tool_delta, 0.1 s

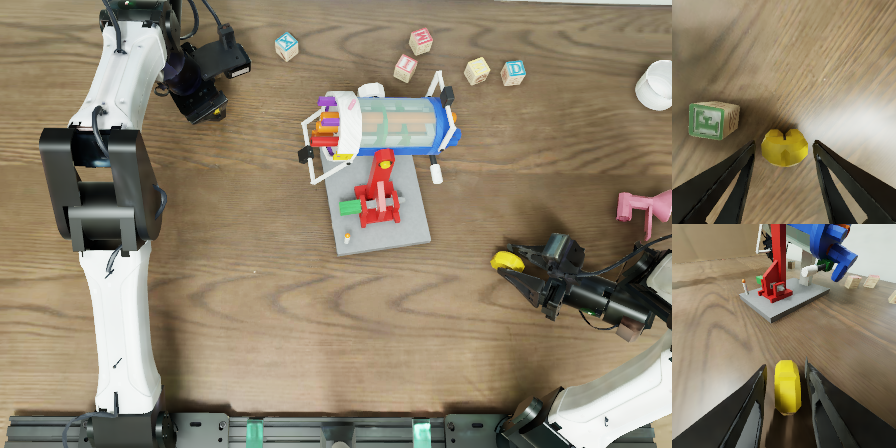R 298 821 216, -80 36 49, 52 0 85, 39. L -178 824 487, 24 96 14, 51 -1 -86, 60. Camera 856, 3 95 32, 100 -4 0

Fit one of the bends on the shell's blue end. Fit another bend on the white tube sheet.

R500500500500500500461 L500500501500500499458
